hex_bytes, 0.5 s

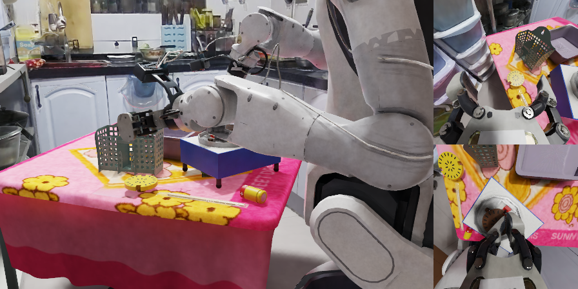R 3 215 1107, -43 89 12, 24 -2 97, 0. L -170 202 872, -73 29 62, 65 0 76, 126. Camera 395, 0 28 96, 100 0 0

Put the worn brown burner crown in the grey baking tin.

6BA7657E5921824616776800800800800800800000
